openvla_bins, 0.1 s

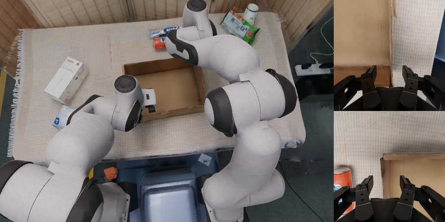R 101 -266 1189, 0 31 95, 17 94 -30, 50. L -125 12 1113, 2 30 95, 15 94 -30, 49. Camera 1184, -1 -30 -95

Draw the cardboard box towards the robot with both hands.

128 130 132 128 128 128 150 128 129 131 128 128 128 150
